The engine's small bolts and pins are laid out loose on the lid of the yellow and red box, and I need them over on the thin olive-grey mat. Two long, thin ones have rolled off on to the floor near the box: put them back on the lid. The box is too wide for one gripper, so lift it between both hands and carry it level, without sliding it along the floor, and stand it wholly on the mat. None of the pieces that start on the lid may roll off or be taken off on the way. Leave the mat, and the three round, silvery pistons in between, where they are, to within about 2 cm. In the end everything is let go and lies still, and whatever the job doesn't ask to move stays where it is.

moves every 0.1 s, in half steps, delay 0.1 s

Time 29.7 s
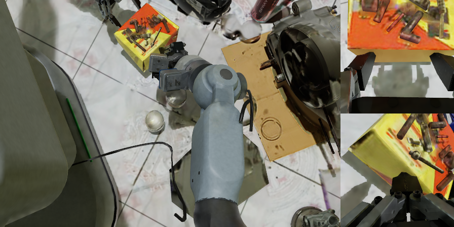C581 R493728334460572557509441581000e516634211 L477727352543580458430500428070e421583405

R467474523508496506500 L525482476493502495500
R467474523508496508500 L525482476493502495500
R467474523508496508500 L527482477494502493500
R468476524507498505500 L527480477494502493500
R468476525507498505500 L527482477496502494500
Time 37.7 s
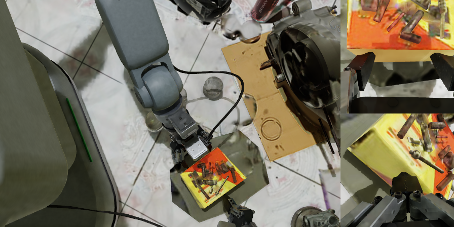C581 R535740235470572563522441578000e526602176 L522740256535579450419500442070e465629362

R480494533507498505500 L515478474495500496500e498504495
R478492532507498505500 L515478474493500495500
R478492532507498505500 L513478475493500495500
R477492534507498505500 L513478475493500497500
R477492534507498505500 L513478475493500497500
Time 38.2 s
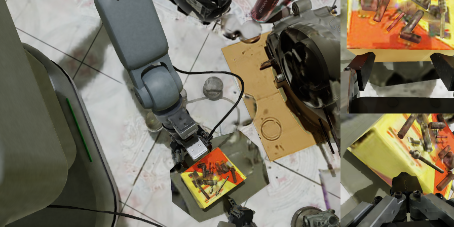C581 R535740235470571563522441577000e525602176 L522740256536579450419500442070e464630362

R477492534507498505500 L513478475494500498500
R477492534507498505500 L513478475495500496500
R478492532507498505500 L513478475495500496500
R478492532507498505500 L513478475493502495500
R477492534507498505500 L513478475493502495500
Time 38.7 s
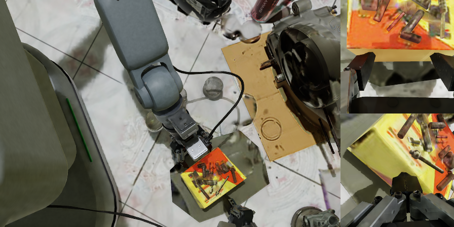C581 R535740235470571563522441577000e525602176 L522740256536579450419500441070e464630362

R477492534507498505500 L513478475493500495500
R478492532507498505500 L513478475495500496500
R478492532507498505500 L513478475495500496500
R477492534507498505500 L513478475494500498500
R477494534507498505500 L513478475494502498500
